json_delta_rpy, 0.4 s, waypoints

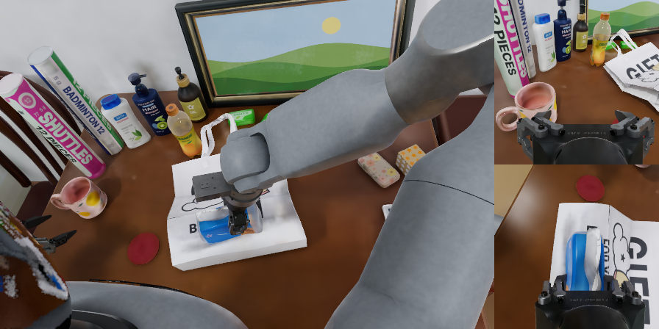R 337 37 140, 9 36 -93, 92 32 21, 55. L 305 456 158, 75 -33 -57, -38 -93 5, 102. Camera 3 -198 870, 54 24 -81, 13 -97 -20

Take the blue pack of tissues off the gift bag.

{"right": {"position": {"x": -1.2, "y": 0.2, "z": 37.5}, "rotation": {"roll": 0.1, "pitch": 0.2, "yaw": 0.0}, "grip": 0.14}}
